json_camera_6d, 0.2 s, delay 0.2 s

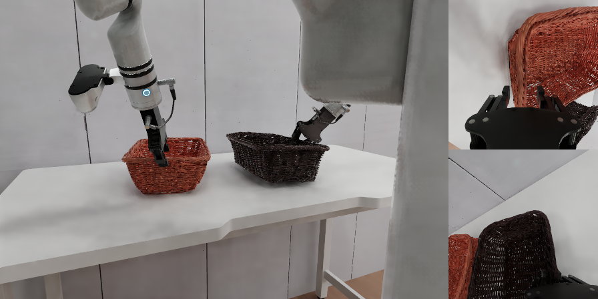R 217 -15 905, -63 68 37, 77 51 38, 14. L -132 8 645, 8 72 69, -8 -69 72, 39. Camera 235, 0 -98 -19
{"right": {"position": [0.217, -0.015, 0.905], "rotation": [-0.074, -0.522, 0.850, 0.773, 0.508, 0.380], "gripper": 0.014}, "left": {"position": [-0.132, 0.008, 0.645], "rotation": [-0.994, 0.112, -0.002, -0.079, -0.688, 0.721], "gripper": 0.039}}

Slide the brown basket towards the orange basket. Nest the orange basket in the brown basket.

{"right": {"position": [0.217, -0.015, 0.905], "rotation": [-0.076, -0.523, 0.849, 0.773, 0.508, 0.381], "gripper": 0.000}, "left": {"position": [-0.131, 0.031, 0.665], "rotation": [-0.994, 0.113, -0.008, -0.084, -0.690, 0.718], "gripper": 0.000}}
